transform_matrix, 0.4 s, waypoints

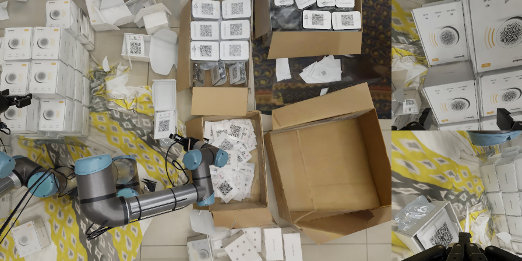R 331 -344 188, 22 77 -60, 24 55 80, 2. L 375 263 441, 49 1 -87, 1 100 2, 88. Camera 250 -476 1529, 10 2 -100, 18 -98 0
right matrix: -0.946 0.239 0.217 0.331 0.316 0.554 0.770 -0.344 0.065 0.798 -0.600 0.188; gripper: 0.002
left matrix: -0.874 0.006 0.487 0.375 0.013 1.000 0.010 0.263 -0.487 0.015 -0.873 0.441; gripper: 0.088

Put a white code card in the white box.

right matrix: -0.949 0.229 0.216 0.339 0.311 0.586 0.748 -0.338 0.045 0.777 -0.627 0.159; gripper: 0.000
